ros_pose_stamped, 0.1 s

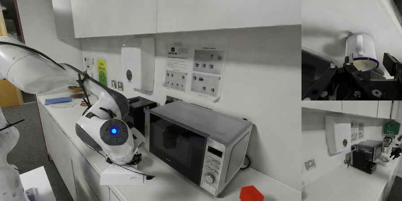R 402 -291 106, 38 49 -79, -78 62 1, 54. Camera 97 -785 576, 63 71 -31, 75 -66 2
pose: {position: {x: 0.4023, y: -0.2912, z: 0.1063}, orientation: {x: -0.409, y: 0.852, z: 0.145, w: 0.293}}
gripper: {position: 0.0542}

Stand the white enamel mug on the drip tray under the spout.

pose: {position: {x: 0.4031, y: -0.2911, z: 0.1037}, orientation: {x: -0.410, y: 0.851, z: 0.144, w: 0.293}}
gripper: {position: 0.0532}
